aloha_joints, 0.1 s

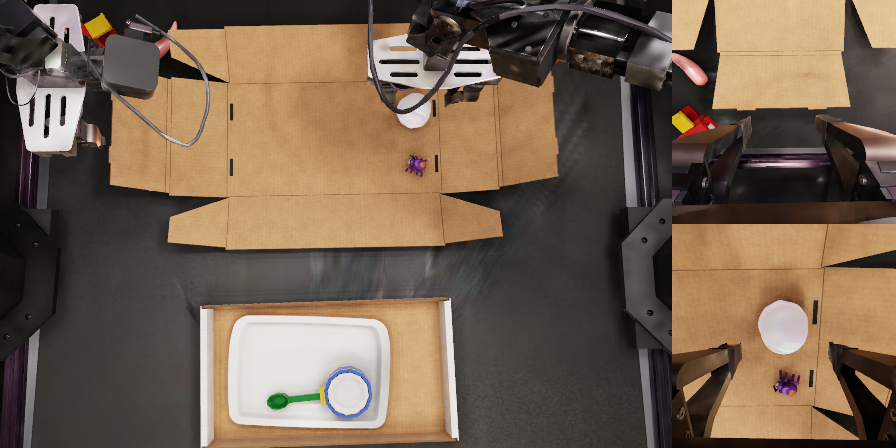R joints -32 21 5 -1 64 59, 228 -105 66, 0 0 -100, 0 -100 0, 64. L joints 44 -13 36 1 66 41, 190 283 128, -2 1 -100, -100 -1 2, 56. Camera -10 5 717, 12 0 -99, 0 -100 0
[0.768, -0.229, 0.628, 0.026, 1.159, 0.708, 0.81, -0.553, 0.367, 0.093, -0.017, 1.111, 1.029, 0.94]

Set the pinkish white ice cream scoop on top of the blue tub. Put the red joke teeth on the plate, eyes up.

[0.889, -0.204, 0.583, 0.026, 1.152, 0.712, 0.83, -0.553, 0.367, 0.093, -0.017, 1.111, 1.029, 0.94]
